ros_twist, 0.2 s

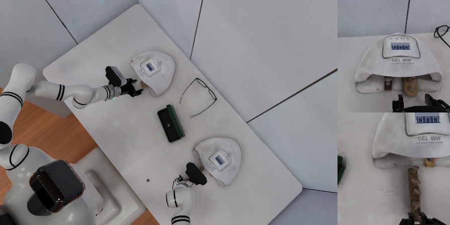R 337 -245 33, 17 -1 -99, -2 -100 1, 18. L 452 239 42, 65 -7 -76, -10 -100 1, 48. Camera 316 -148 1335, 13 15 -98, 76 -64 0

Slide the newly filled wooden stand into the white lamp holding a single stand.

right_twist: {linear: {x: 0.018, y: 0.001, z: -0.001}, angular: {x: 0.00, y: 0.00, z: 0.00}}
right_gripper: {position: 0.000}
left_twist: {linear: {x: 0.000, y: 0.000, z: 0.000}, angular: {x: 0.00, y: 0.00, z: 0.00}}
left_gripper: {position: 0.049}
